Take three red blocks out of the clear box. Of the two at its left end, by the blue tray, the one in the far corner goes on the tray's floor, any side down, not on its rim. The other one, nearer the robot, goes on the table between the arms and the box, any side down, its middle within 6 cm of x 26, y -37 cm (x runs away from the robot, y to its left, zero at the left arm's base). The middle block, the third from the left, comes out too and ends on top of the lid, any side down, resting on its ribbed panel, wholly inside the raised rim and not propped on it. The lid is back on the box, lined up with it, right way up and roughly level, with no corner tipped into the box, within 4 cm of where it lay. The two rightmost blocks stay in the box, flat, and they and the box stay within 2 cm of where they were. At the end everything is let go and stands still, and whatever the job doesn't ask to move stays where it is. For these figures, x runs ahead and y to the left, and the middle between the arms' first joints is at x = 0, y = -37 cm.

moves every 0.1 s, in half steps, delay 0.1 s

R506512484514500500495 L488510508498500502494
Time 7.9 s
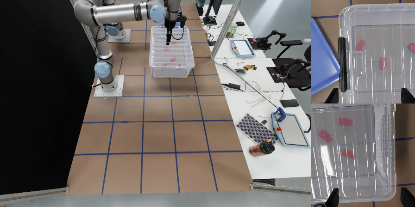C561 R524662470496600502492502400088 L533661576513599496495497400087

R510524466528498498495 L476520518496500504494
R520546434554498496485 L452538536492498508482
R528562406578498494485 L432552550490498510482
R536580380600496492478 L408570566486498512471
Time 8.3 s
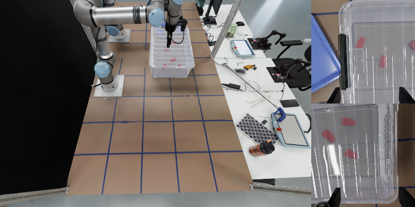C561 R525664468496599509493509401083 L532662578512599495495496400083

R544590360616496490479 L392584578484498516472
R548602352626498488476 L384600580484498516469
R550612348630500486478 L384612578484498516472
R544626384612502486484 L402622560486498514479
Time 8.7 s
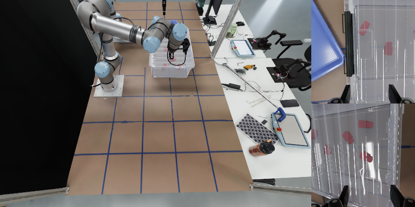C561 R529676452496583555496555416062 L519673587505599489497489401056

R538640422590504488485 L422630542488498510483
R526630466560504490495 L448618522492498506493
R516616498536504494500 L468604508494500504495
R508582510520502496500 L482572500
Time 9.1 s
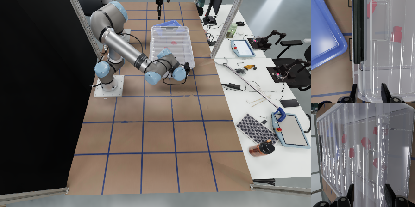C561 R534692441500555583499583445047 L509687593500599484498484401037

R504552510510502498500 L490546498
R502528508 L496526498
R502514504 L498512500
R500508502 L500506500
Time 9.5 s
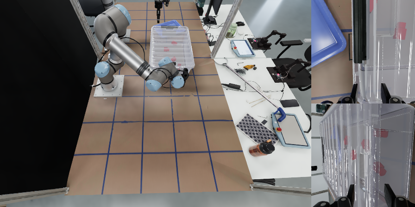C561 R535700442501550587499587450047 L507694593500598483498483402037

hold
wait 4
R502504506 L500508498
R502508512 L500516496
R502510518 L500522494
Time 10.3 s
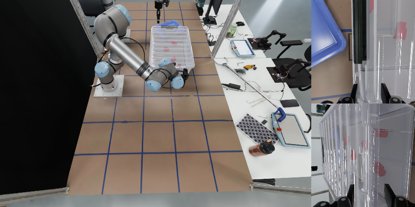C561 R535701442502550587499587450047 L507695593500598482498482402037

R500512524 L500526494
R500514526 L500530492
R500514526 L500530492
R500514526 L500530492
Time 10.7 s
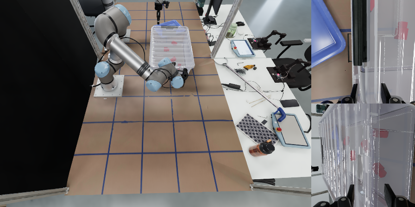C561 R535702445502550587499587450047 L507698592500598482498482402037

R500514526 L500530490
R500514526 L500530490
R500514526 L500532490
R500514528 L498532490
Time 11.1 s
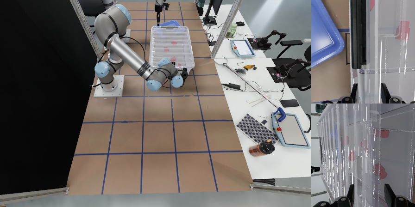C561 R535704448501550587499587450047 L507702591500598482498482402037

R500512526 L498530492
R500508520 L498522494
R500504514 L500514496
R500502508500500500460 L500508496500500500464
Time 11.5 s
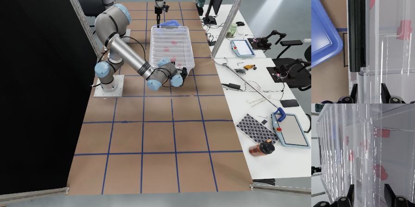C561 R535706451501550587499587450047 L507705591500598482498482402037

R500500504500500500460 L500504498500500500464
R500498502500500500460 L500502498500500500464
hold
R500498500500500500468 L498500498500500500476
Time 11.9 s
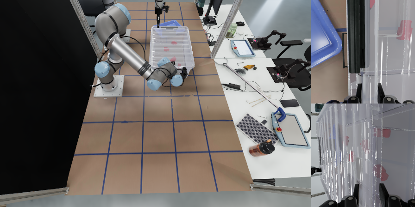C561 R535706451502549587499587451025 L507706590500598482498482402022

R500498500498500500483 L498500498500500500481
R500500498500500500487 L500500498500500500481
R500500498500500500487 L500500498500500500481
R500500500500500500488
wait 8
R500480496 L498480494
R500462492 L498462490
R498448458 L498448458
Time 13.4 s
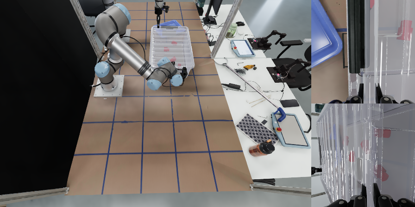C561 R535706451502550587499587450013 L507706590500598483498483402019

R498440424 L498440424
R496452376 L498452378
R496466340 L496466340
R496482312 L496480312
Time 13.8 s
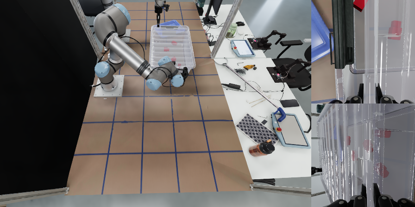C561 R535700444502550587499587450013 L507700583500598483498483402019

R494492294 L494490294
R494496286 L494494286
R494498282 L494496282
R492498280 L494496280
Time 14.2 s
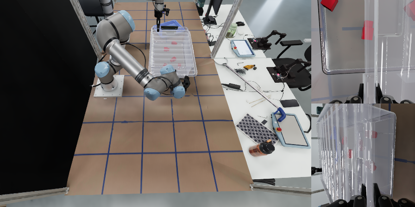C561 R534698424502550587499587450013 L507698563499598483498483402019

R492498278 L494496278
R492498278 L494496278
R492500278 L494498278
R492500278 L492498280
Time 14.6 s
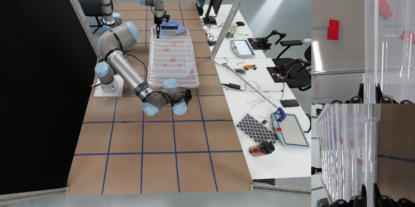C561 R534698394502550587499587450013 L506698533499598483498483402019

R492500280 L492498280
R492500290 L492498290
R492500300 L494498300
R492510324 L494506324
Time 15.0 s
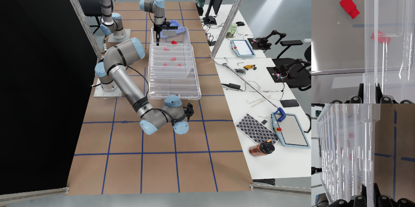C561 R533698368502550587499587450013 L505698507500598482498482402019

R492518344 L494516346
R492534382 L494532384
R494546414 L496544414
R494548446 L498546446
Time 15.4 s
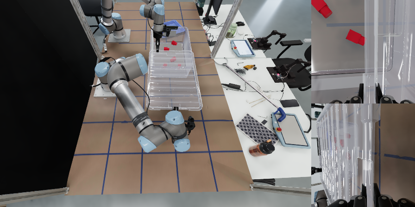C561 R533699351502550587499587450013 L505700490500598483498483402019

R496544468 L498542468
R496532482 L500530482
R498520490 L500518490
R498512494 L500510494500500500517
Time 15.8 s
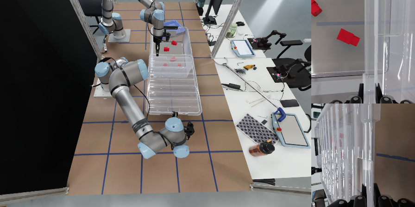C561 R533705344502550587499587450013 L505705483500598483498483402019

R498506496 L500504496500500500517
R498504498 L498502498500500500517
R498502498 L498500498500500500517
R498502498 L500500498500500500513
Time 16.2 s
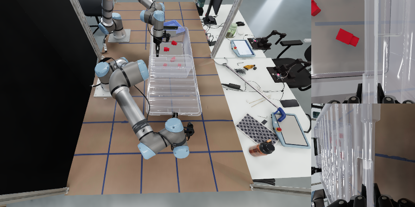C561 R533706344502550587499587450013 L505706483500598483498483402030

R498502498
R498502498
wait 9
L504478508502496500500
L510456516502494500500
L544438544510476500506
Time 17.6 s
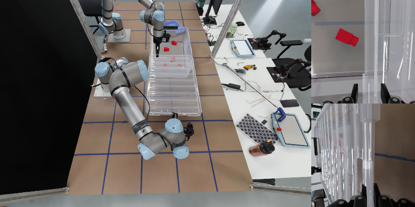C561 R532706344502549587499587451013 L505706483500598483498483402036

L578422570514458498506
L618434596522436496513
L646450616526420494513
L660494622528414492513
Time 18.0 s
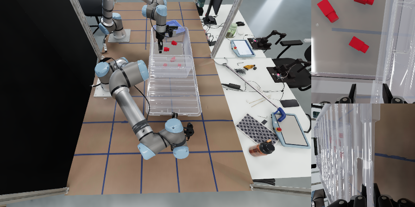C561 R532706344502549587499587451013 L510699488501599487509487401041

L666534626528414490512
L652586614522424490509
L636628602518436488508
L610662582514452490505
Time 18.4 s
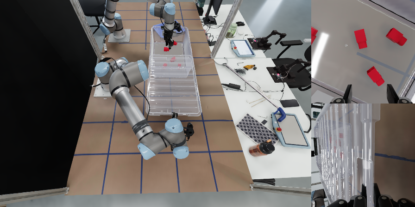C561 R532706344502549587499587451013 L529699502507600500543497410053

L588684568510464492500
L562682552508476494500
L546672540504484496500
L532644528502490498500
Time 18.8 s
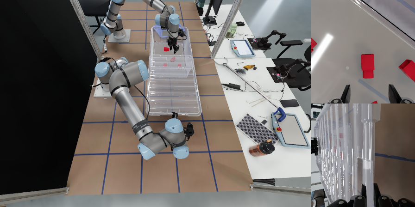C561 R532706344502549587499587451013 L543721512510599508560500420058

L522618520
L514580514
L508550508
L504528506
